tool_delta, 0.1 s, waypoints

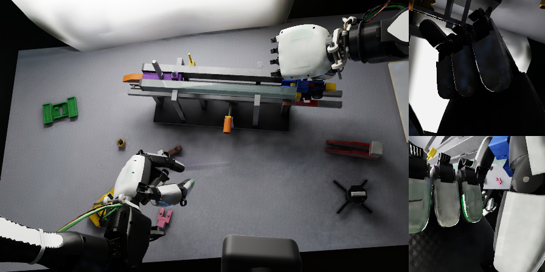R 132 678 336, -1 93 -37, 99 -4 -13, 20, tips 48 96 68, 50 51 73, 23 76 8, 36 74 -7, 49 74 -22. L -117 707 130, 86 24 46, -52 32 80, 26, tips 27 -105 64, 26 -53 66, 13 -81 2, 28 -79 -10, 44 -78 -23. Camera 852, -10 95 29, 99 11 0

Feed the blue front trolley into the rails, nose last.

R500489499502499500480t500501500i500500500m500500500 L499500500501500500506t500501500r500500500
